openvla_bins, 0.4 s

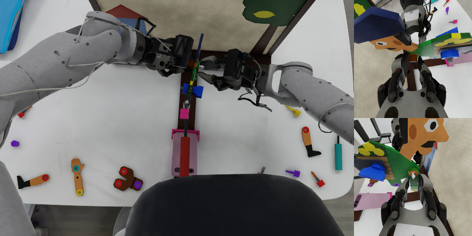R 64 -131 869, -96 -19 20, 23 -96 18, 22. L 30 -142 847, 82 12 56, -22 97 11, 19. Camera 1072, 0 -17 -99

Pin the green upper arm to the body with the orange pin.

129 127 128 128 129 129 75 129 128 128 128 129 128 0
